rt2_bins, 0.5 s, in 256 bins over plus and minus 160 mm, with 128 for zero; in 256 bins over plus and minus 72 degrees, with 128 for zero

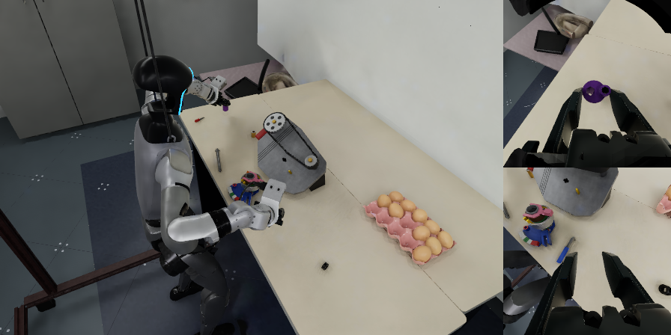R 239 -228 108, 55 55 -63, 69 -72 -3, 35. L 312 425 74, 69 35 -63, 43 -90 -3, 40. Camera -68 -805 863, 28 68 -67, 93 -38 0

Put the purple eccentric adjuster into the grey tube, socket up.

0 129 128 128 127 128 128 143 127 48 145 128 131 74 255
